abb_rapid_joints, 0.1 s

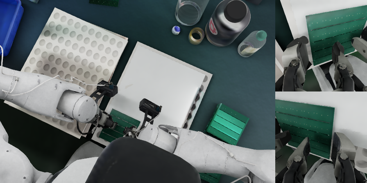R joints -14 -68 -24 -111 74 48 -17, 206 56 33, 0 38 -93, -2 -93 -38, 37. L joints 7 -33 35 -122 -37 31 -12, 210 144 34, -1 -38 -93, -3 -93 38, 38. Camera 181 18 1255, 14 6 -99, 41 -91 0
T_ROB_R: MoveAbsJ [-14.0,-68.2,-24.1,-111.2,74.4,47.5,-16.5], vmax, fine, tool0;
T_ROB_R: g_MoveTo 37.3;
T_ROB_L: MoveAbsJ [7.4,-32.5,35.3,-122.5,-37.2,30.8,-12.2], vmax, fine, tool0;
T_ROB_L: g_MoveTo 38.1;

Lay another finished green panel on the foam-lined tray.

T_ROB_R: MoveAbsJ [-10.0,-68.5,-26.2,-113.0,77.4,46.7,-17.7], vmax, fine, tool0;
T_ROB_R: g_MoveTo 37.0;
T_ROB_L: MoveAbsJ [6.0,-30.8,35.5,-124.0,-36.9,31.3,-13.5], vmax, fine, tool0;
T_ROB_L: g_MoveTo 36.9;
